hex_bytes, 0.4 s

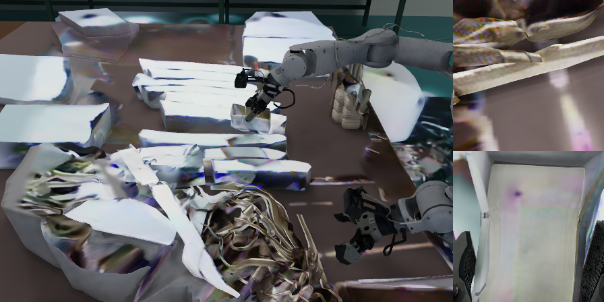R 80 706 1254, -57 81 9, 16 0 99, 71. L 270 751 712, -81 56 16, 18 -2 98, 121. Camera 864, 0 57 82, 100 0 0

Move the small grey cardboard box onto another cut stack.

7EEAB47F47A67FB87D711800800800800800800000
